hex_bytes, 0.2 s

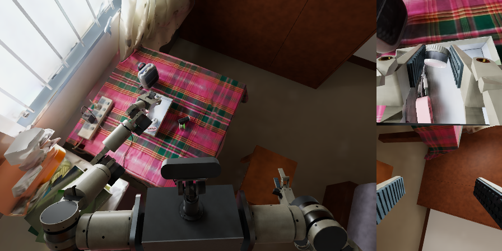R 458 1152 185, -3 39 92, -2 -92 39, 76. L -169 1181 627, 27 74 62, 86 10 -50, 29. Camera 1248, 1 93 36, 100 -1 0

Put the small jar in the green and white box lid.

8008008008008008000007DF8058237F5801802FFF
